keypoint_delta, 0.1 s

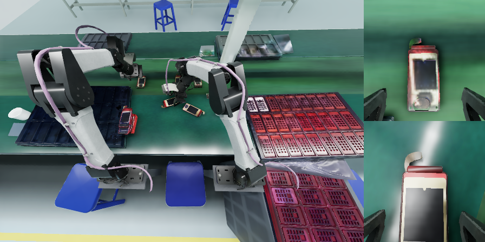R -65 530 386, -54 82 -20, -34 1 94, 76. L -296 472 540, 1 83 55, 100 -1 -1, 75. Camera 558, -2 91 42, 100 2 0

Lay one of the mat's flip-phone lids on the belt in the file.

R498508501501501496499502505 L500500500505500500496500500
